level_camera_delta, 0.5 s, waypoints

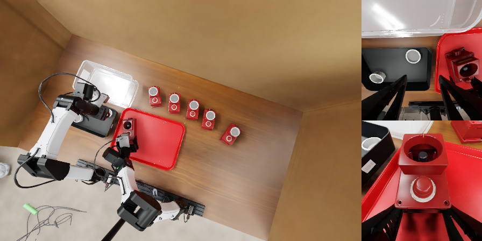R -312 924 -5, -2 70 71, 100 -1 3, 67. L -432 818 130, 1 100 -1, 93 -1 -36, 62. Camera 944, 0 99 11, 100 0 0

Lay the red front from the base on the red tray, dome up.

R500500500500500500459 L589486469500466502520
